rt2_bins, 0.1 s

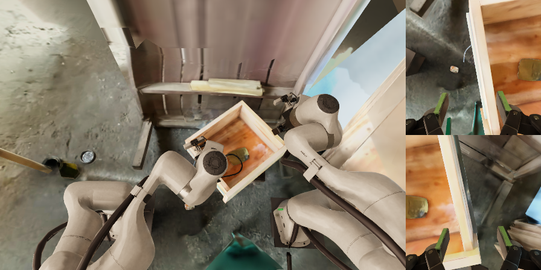R 333 -320 552, 24 10 -97, 52 -85 4, 78. L 129 28 555, 23 11 -97, 53 -85 3, 78. Camera -147 9 1490, 42 3 -91, 4 -100 -1

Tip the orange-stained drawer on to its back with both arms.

0 128 130 126 127 129 131 37 126 122 126 127 129 132 37
